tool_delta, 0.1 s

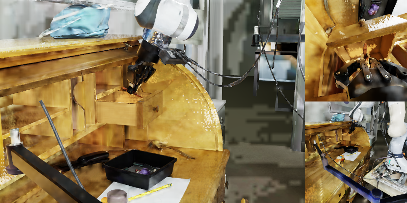R -64 217 1213, -41 90 15, -52 -10 -85, 9. Camera 468, 0 21 98, 100 0 0

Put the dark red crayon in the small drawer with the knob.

R495501525499498502491
